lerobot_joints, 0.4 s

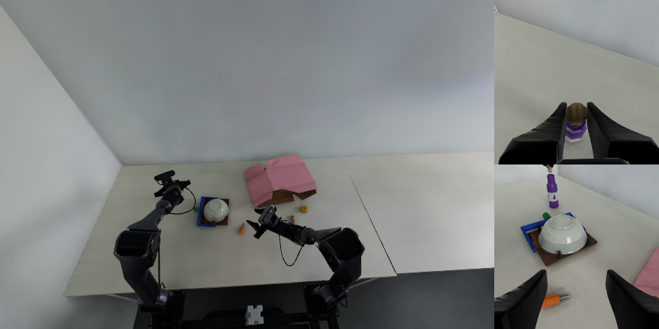R joints 26 101 -28 -39 -50 14, 318 -49 127, 54 74 -40, 81 -59 1, 60. L joints -7 105 -65 68 24 -88, 484 344 158, 69 31 -65, 41 -91 1, 20. Camera -76 10 987, 64 -4 -77, -4 -100 2
{"right_j1.pos": 25.9, "right_j2.pos": 101.4, "right_j3.pos": -28.5, "right_j4.pos": -38.5, "right_j5.pos": -49.9, "right_j6.pos": 14.5, "right_grip.pos": 60, "left_j1.pos": -6.5, "left_j2.pos": 104.8, "left_j3.pos": -65.5, "left_j4.pos": 68.2, "left_j5.pos": 23.7, "left_j6.pos": -87.7, "left_grip.pos": 20}

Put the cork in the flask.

{"right_j1.pos": 25.9, "right_j2.pos": 101.4, "right_j3.pos": -28.5, "right_j4.pos": -38.5, "right_j5.pos": -49.9, "right_j6.pos": 14.5, "right_grip.pos": 60, "left_j1.pos": -6.6, "left_j2.pos": 106.4, "left_j3.pos": -64.4, "left_j4.pos": 74.3, "left_j5.pos": 22.9, "left_j6.pos": -94.6, "left_grip.pos": 0}
